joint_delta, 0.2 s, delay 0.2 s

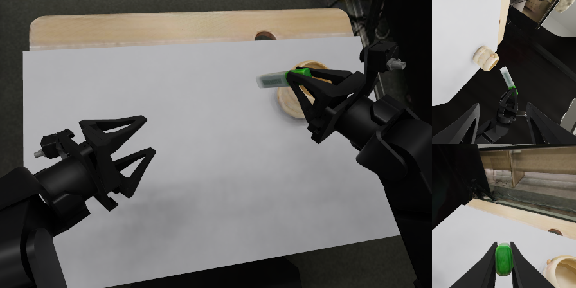R joints -21 13 17 -85 -30 10 35, 666 -105 236, 79 49 -37, 46 -87 -16, 15. L joints 19 -4 8 87 91 56 -60, 606 129 204, 50 -80 -32, 63 9 77, 55. Torso joints 60. Base. Camera 504 96 609, 20 -17 -97, -15 -98 14

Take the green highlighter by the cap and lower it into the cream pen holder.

R425548505538469525654485 L500498501502500500500502
